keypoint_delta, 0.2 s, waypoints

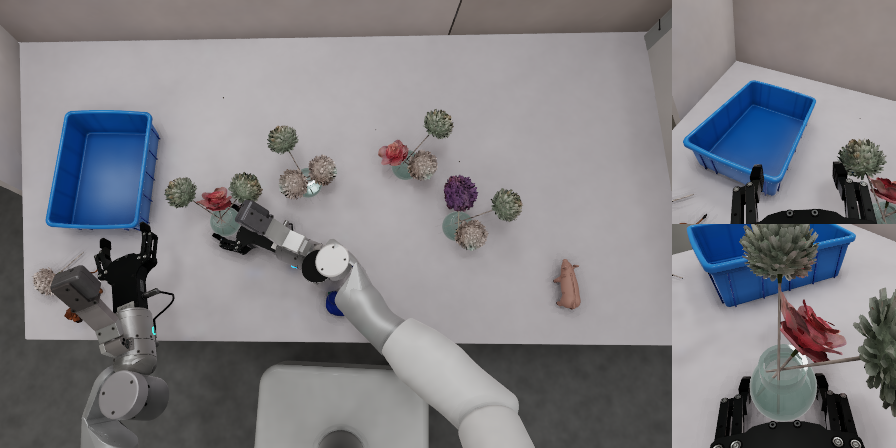R -215 874 231, -85 34 40, 43 0 90, 60. L -348 735 169, -29 27 92, 92 -17 34, 66. Camera 895, 0 97 25, 100 0 0

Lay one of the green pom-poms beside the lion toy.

R500500500505500511494500488 L548502521481493503481503485
